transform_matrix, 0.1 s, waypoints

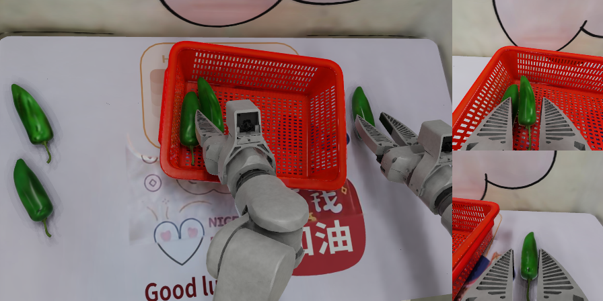R 526 -351 61, 77 0 -64, 0 -100 -1, 48. L 570 -28 71, 69 -1 -73, -1 -100 0, 57. Camera 328 129 799, 23 -21 -95, -17 -97 18
right matrix: 0.640 -0.004 0.768 0.526 -0.007 -1.000 0.000 -0.351 0.768 -0.005 -0.640 0.061; gripper: 0.048
left matrix: 0.726 -0.011 0.687 0.570 -0.008 -1.000 -0.007 -0.028 0.687 0.000 -0.727 0.071; gripper: 0.057

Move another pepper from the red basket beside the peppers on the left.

right matrix: 0.650 -0.003 0.760 0.526 -0.005 -1.000 -0.001 -0.351 0.760 -0.003 -0.650 0.060; gripper: 0.049
left matrix: 0.726 -0.014 0.687 0.571 -0.007 -1.000 -0.012 -0.031 0.687 0.004 -0.727 0.069; gripper: 0.049
